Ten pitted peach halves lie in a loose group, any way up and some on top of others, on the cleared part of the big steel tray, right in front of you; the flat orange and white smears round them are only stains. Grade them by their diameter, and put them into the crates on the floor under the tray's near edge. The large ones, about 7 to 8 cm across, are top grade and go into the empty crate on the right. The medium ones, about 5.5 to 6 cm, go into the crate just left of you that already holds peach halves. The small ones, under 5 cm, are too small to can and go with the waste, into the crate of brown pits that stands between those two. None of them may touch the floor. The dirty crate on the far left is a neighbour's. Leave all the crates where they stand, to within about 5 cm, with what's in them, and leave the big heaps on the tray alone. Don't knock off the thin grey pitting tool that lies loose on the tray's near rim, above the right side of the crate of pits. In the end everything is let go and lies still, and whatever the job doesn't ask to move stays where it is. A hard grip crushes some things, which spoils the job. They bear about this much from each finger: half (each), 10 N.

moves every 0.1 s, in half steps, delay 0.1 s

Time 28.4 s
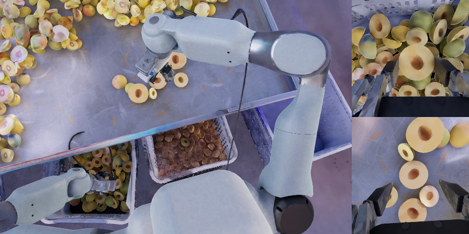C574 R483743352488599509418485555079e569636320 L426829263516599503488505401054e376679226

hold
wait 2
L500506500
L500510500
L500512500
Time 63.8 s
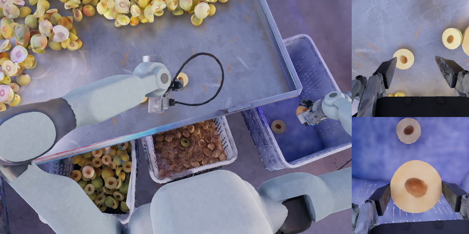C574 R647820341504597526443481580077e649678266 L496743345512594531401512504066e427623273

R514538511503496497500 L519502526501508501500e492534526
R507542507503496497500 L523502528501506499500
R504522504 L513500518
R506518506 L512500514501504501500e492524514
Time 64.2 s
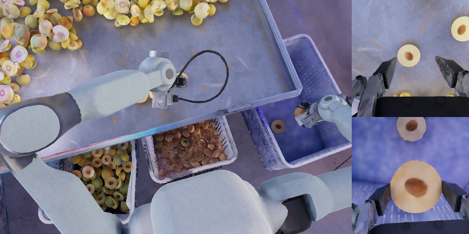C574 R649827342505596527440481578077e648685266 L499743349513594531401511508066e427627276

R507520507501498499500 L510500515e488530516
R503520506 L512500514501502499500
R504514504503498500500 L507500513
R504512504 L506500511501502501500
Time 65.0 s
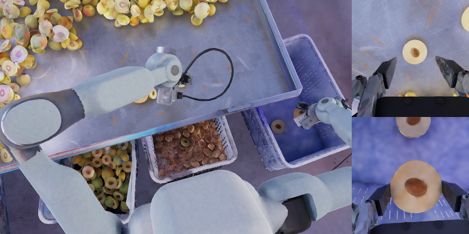C574 R650833344506595530438480576077e648691266 L503744352513594531401509513066e426634281

R503506500e500512492 L502498507
Re501508493 L499500504e494510503
Le494510503
hold
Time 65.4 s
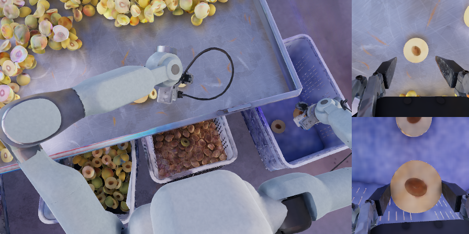C574 R651834344506595530438480576077e648692266 L503744353513594531401509513066e425635281

L497498503
L497498503
hold
hold
hold
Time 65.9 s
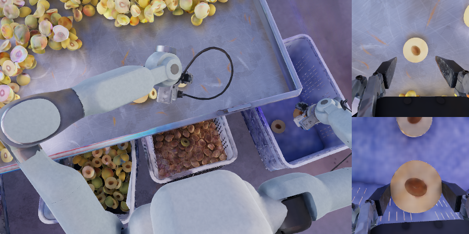C574 R651834344506595530438480576077e647695266 L503744353513594532401509513066e425636282

hold
R503528503 L504522510
R506556506 L508542518
R504572507 L509558517
R510570510 L503562517e502558530
R512554508 L500554511497500503495e496558527
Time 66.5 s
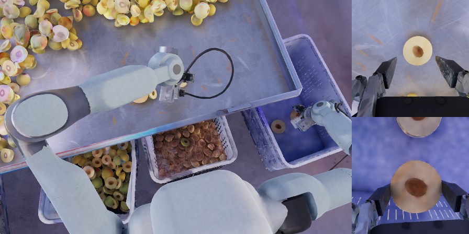C574 R651847345506595530438480576077e644704266 L504753357513594532401508514066e427641285

R510542507 L510540507497500500495
R507526507 L509522508500500500495
R504516504 L507516504501500499495
R503506503500500500514 L503510500500500500495e492522503
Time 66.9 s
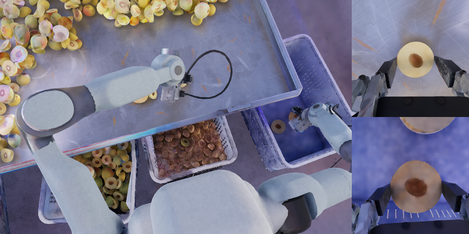C574 R653853346506595530438480576077e641711267 L505758359513594532401509513061e427648289

R500502503500500500513 L500506497499500501495e492518503
R500500503500500500509 L504502498499500499495
L503500500500500497495
L500500500500500500495
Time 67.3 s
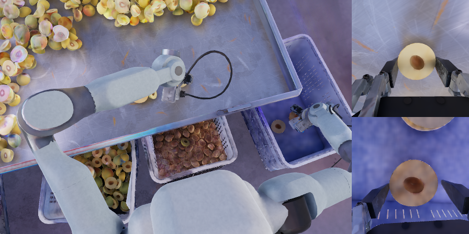C574 R653853346506595530438480576088e641712267 L505759359513594532401509513055e426651289

L501500499500500500495
hold
L501502499500502500508
R494460494 L501478499
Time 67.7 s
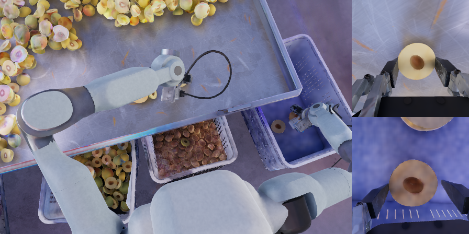C574 R653853346506595530438480576088e642709267 L505759359513594532401509513054e426650288

R490420490 L501456499
R490390493 L502430504
R481384488e532386486 L499418504
R483432489e517434491 L499446504e487488488
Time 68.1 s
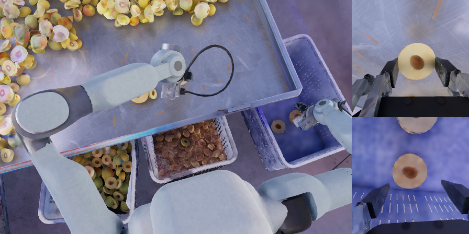C574 R652834344506595530439480577088e647697266 L505748358513594531401509514054e425646287

R489480495 L499480504e489506497
R493504493
hold
hold
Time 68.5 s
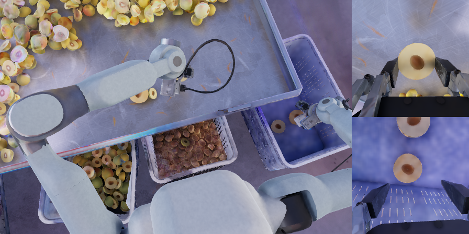C574 R650831344506595529438480576088e648689265 L505745359513594532401509514054e423645285

hold
R497484497497506503495 L490498490499496499500
R493466493497508506495 L481496479498492496500
R491444495499508507495 L470492468497488494500
R488434489499510507495 L464490460497486494500
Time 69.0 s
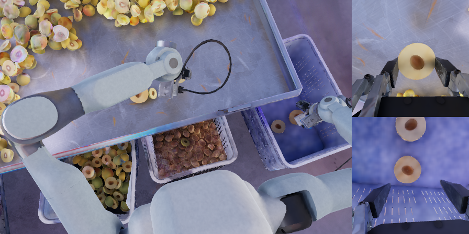C574 R648825342503596528444479580084e648683265 L502745355513594531401511508054e419645283

R487430488497512506495 L461490457497484494500
R485432483496510507495 L461492454494484494500
R485434483495510509495 L461492454494486494500
R485434483495510509495 L458494457496486496500
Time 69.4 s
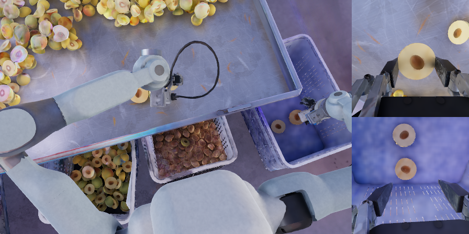C574 R645811340500597526453477585078e647666267 L494742347515594530401517497054e410644275

R485434483496510507495 L456496456496484496500e455506460
R486432486496510507495e476416510 L456496456496484496500e454508459
R486432486497512509495e473418508 L463492454496484493500
R486432486496510507495 L466490454496486493500
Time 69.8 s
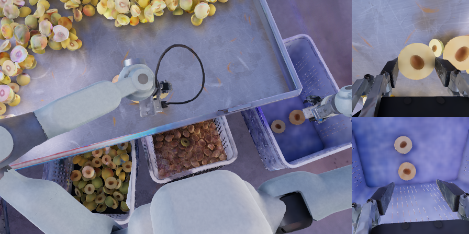C574 R642797338496597524462477590072e644651268 L485741338515595528403520484054e401644267

R485434483496510507495 L464490457496486493500
R486430486497512509495 L462492456494486494500
R487430485497512509495 L461496454494484494500
R487430488497512509495 L461498451494484494500
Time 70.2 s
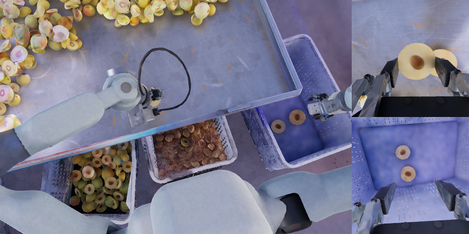C574 R638783335492597521472477593066e639638266 L479738330517595527407524474054e394645257

R487430488496512507495 L462500450493486496500
R487430488496512507495 L463498451493486496500
R486430489497512509495 L463500451493486496500
R487432488497512509495 L463500449493486496500
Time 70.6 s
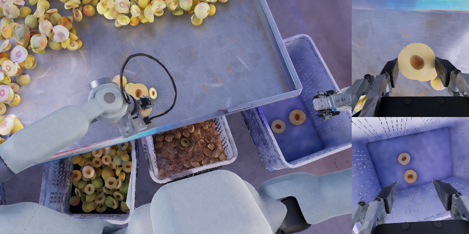C574 R635769332487597519483479596060e634627262 L471736320518595525411526463054e387647246

R484432488499510507495 L465502447491486495500
R483432489499510507500 L466502448491486495500
R477432489496510507500 L469502448491486495500
R473434491496510507500e467460480 L470502447491486495500
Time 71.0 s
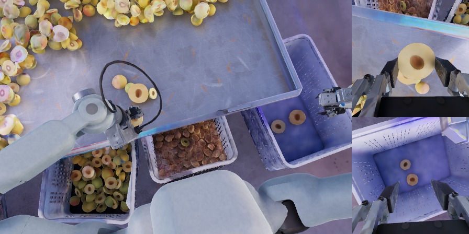C574 R631755330484597518492481598056e628619257 L465736310519596522416528453054e382651234

R462438497496508507500 L472504446490486496500
R458444498496506504500 L473504444490486496500
R449454501496504504500 L475504445489488495500
R442460503496504504500 L475504445489488495500
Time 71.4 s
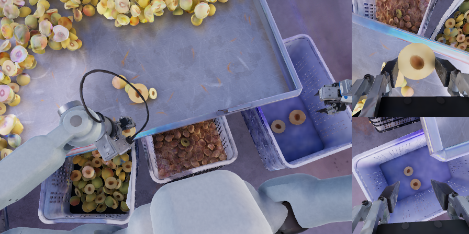C574 R622744329480597515498484599056e623613254 L459736299521596517422527443054e379656222

R436468506494500503500 L475506445490488496500
R434476509494498500500 L476508444491488495500
R432484510494496500500 L477512445490488493500
R431488509494494500500 L477514445489490495500
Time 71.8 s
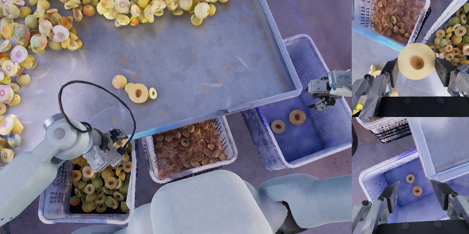C574 R609739330478597512499488599056e619610255 L454736289523596513428526435054e377664209

R430492510494496500500 L477520448491490497500
R428494512494496500500 L478526451493490496500
R430494510494494500500e494500524 L478534454494492497500
R430494510493494499500e495502526 L478542460496494499500
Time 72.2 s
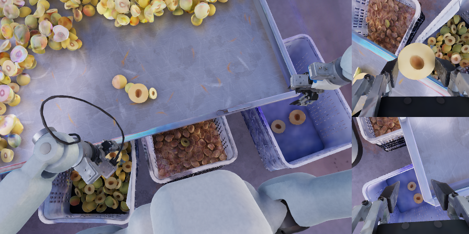C574 R595737332478597507496492600056e616609260 L448741280524597511433524430054e377674197

R428494512494494500500 L484550465499496499500
R427496510494494500500 L484554471
R430496510494494500500 L488556478500498500500
R430496510496494499500 L488558483501498501500
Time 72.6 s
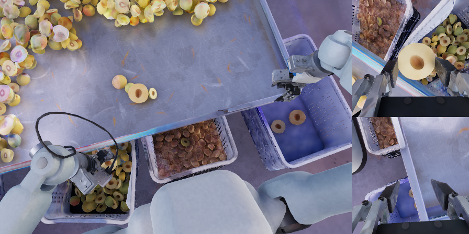C574 R580736334477597502493497600056e613609266 L443750276522597513435525428054e380682187

R431496512496494499500 L494560483501502501500
R430496510496494499500 L494562486501502501500
R431498512e485504536 L494562489501502501500
R430498510497498500500e487508534 L494562489503502503500
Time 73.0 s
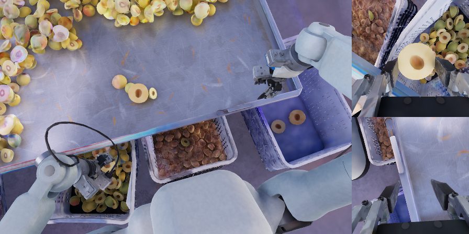C574 R566736336479598498490500600056e608608274 L440762275519597517433526430054e382685182

R427500510497498503500 L494562489503502503500
R430502510 L495562487501502501500
R431502509499498501500 L494562489501500501500
R429502507 L491564489503500503500
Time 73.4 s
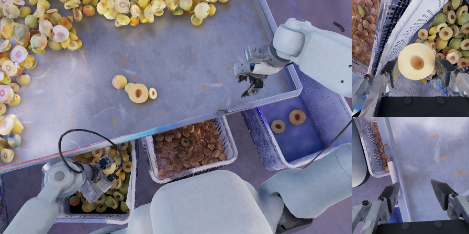C574 R551736337476597496490501599056e604609280 L438773275516596521431527433054e383685179

R431504509501498501500 L491564489503502503500
R429506507e481510532 L493564487501502501500
R431508506500500503500e485512533 L490564488501500501500
R425506506 L490566488503500503500
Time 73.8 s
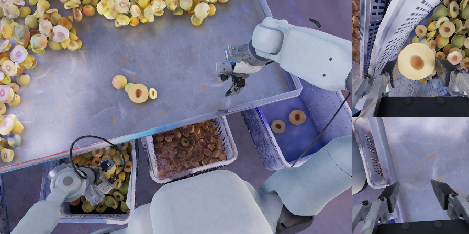C574 R537737339475597496490501599056e599609286 L435784276514595526430528435054e383683180

R428506506503500503500 L490566488503502503500
R428508506503500503500 L490566488503502503500
R431510503500502503500 L487566488502500504500
R431510503503502503500e477514530 L488566486502502504500
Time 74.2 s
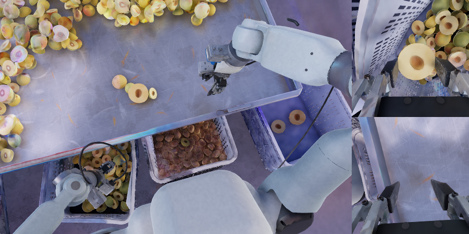C574 R522738340472596497491500600056e593611292 L433796276512594531428530437054e380680186

R429508505e477514530 L487564488502502504500
R426508502502500504500 L484566485502502504500
R427508505 L486566489
R429508505503500503500 L487566493499502504500
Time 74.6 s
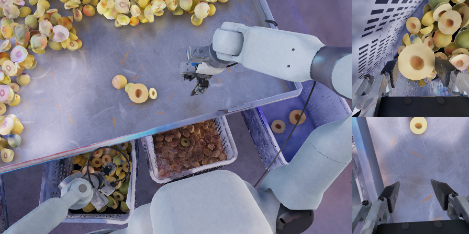C574 R508740340470596499492499600056e587613298 L431807277510593535427531439054e377677202

R428508506503502503500 L489564503
R429508505503502503500 L492564506
R435508504 L489554514
R445506503501500501500 L489544514
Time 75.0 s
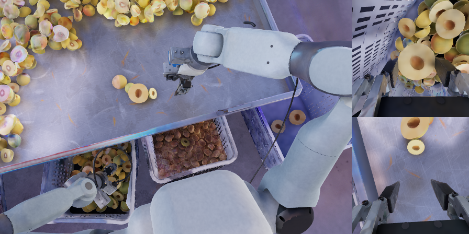C574 R494742341469595501494497600056e579615302 L429819279509594534426529439054e376677220

R456506505 L492536512
R475504503 L495520509
R479502505501500501500 L495516509
R476502505 L496518510e507502537
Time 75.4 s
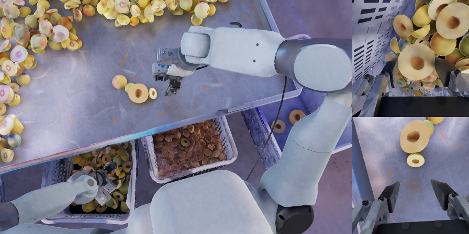C574 R487742341468595502494496600056e574616304 L429824280509594534426529439054e377679228

R476502502501502501500 L496518510e508500541
R482502502 L494518500
R484502502 L491516495
R486502503 L494514494
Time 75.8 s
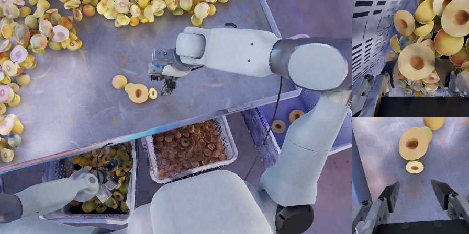C574 R484743342467594502495496600056e572617305 L428826283509593534426529440054e378680234

R486502503 L496514499e506500528
R486502503 L497512503e508498532
R487502502501500501500e502508507 L493512499
R493500502e506506506 L493508496
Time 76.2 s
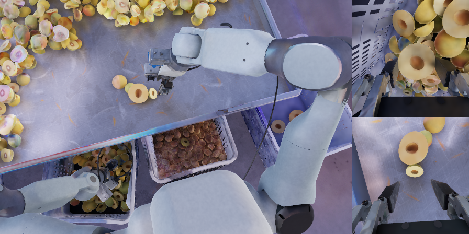C574 R481743342467594503495495600056e570617306 L428828284509593535426530440054e378680237

L496506493
L497504492
L497504492
L496504493
L496504493
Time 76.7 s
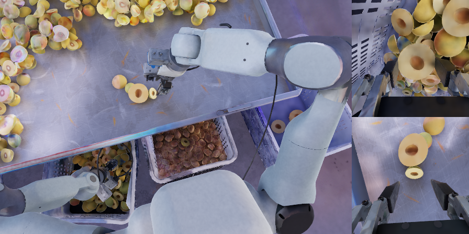C574 R481743342467594503495495600056e571618307 L428828283509593534426529439054e379680237

L498502496
hold
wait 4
L500506500
L500512500
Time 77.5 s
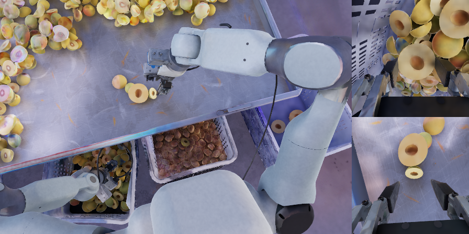C574 R481743342467594503495495600056e571618307 L428829283509594534426529439054e379681238

L500512500
L500510506
L502510510e508502527
L502506510e509498528
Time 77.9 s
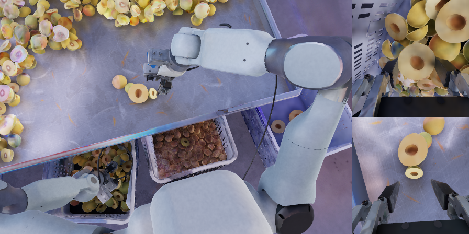C574 R481743342467594503495495600056e571618307 L428832283509594534426529439054e379682240

L499508501
L497510497
L500512500
L500510503
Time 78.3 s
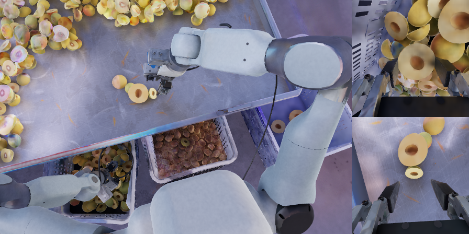C574 R481743342467594503495495600056e571618307 L428834282509594533426528439054e381683244

L500510506e509502522
L500510508e511502527
L500500500
L500500500
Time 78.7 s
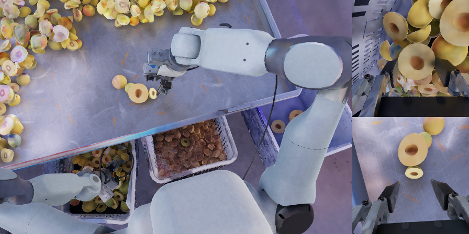C574 R481743342467594503495495600056e571618307 L428835283509594534426529439054e382683247

hold
hold
R492526500 L501500499500500500514
R482550499 L501498499500500500513
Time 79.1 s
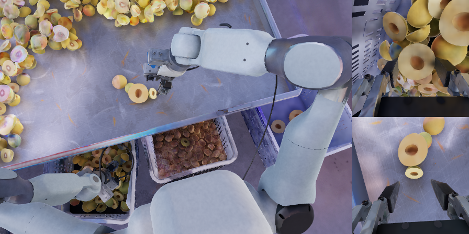C574 R480745343467594504495495600056e569619308 L428835283508594534426529439057e382683247

R477564495 L503488497501500499509
R474564495 L503480491
R479550496499500501495e489542531 L504462482
R484538496499500501495e499538527 L506446476e488454469
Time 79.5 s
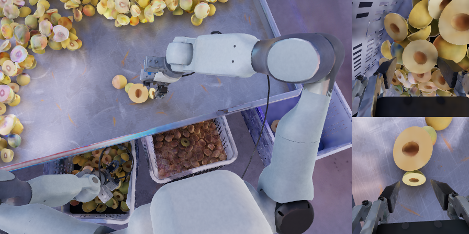C574 R476757341467594503495495600055e565625313 L428831281509593534426529440066e381680244

R489522500500500500495 L509442476
R493514499500500500495 L511444477
R494506500500500500495 L507468484
R497504500500500500495 L504488493
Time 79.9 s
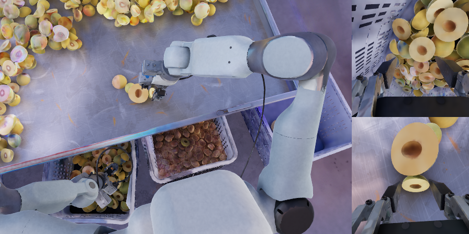C574 R475760342467594503495495600048e565629316 L430821278509593535426530440066e379673239

R497500500500500500495
R497500500500500500495
R497500500500500500495
R497500500500500500495
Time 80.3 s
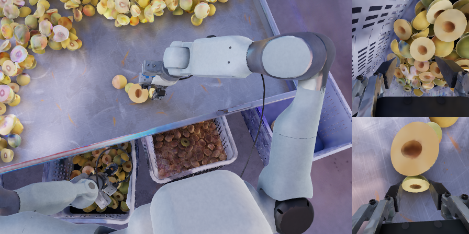C574 R475760342467594503495495600043e565629316 L429821277509593535426529440066e379672238

R499500499500500500495
R500500500500500500495e507506504
R500500500500500500495e507506504
R500474500499500501508 L507462490497500500500
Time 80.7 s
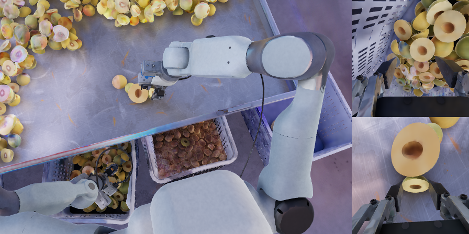C574 R475760341467594503495495600042e565628315 L429821277509593535426530440066e379670235

R500446500 L514422480494498497500
R499414504 L527396489493496493500e492428407
R497402503 L528388499490496490500e501424409
R499436504 L520428514497498494500
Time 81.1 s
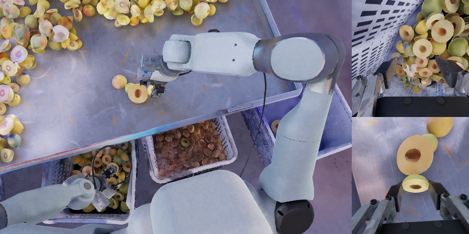C574 R475746341467594502495496600042e568624312 L433804273512596527428527436066e378661226

R499476504 L505472515
hold
hold
hold
